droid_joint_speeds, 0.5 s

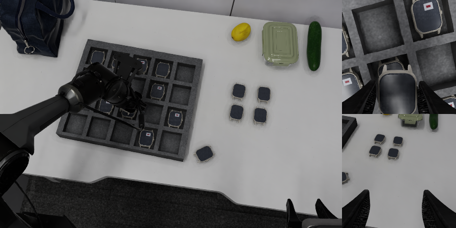R joints -4 4 -26 4 60 -7, 118 -294 241, 84 8 -54, 12 -99 4, 47. L joints -29 106 -71 3 43 -10, 355 120 96, 22 -9 -97, -35 -94 1, 37. Camera 16 -40 936, 35 5 -93, 13 -99 0

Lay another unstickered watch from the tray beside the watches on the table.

[0.00, 0.00, 0.00, 0.00, 0.00, 0.00, 0.52, -0.49, 0.51, -0.84, -0.05, 0.34, 0.24, 0.75]
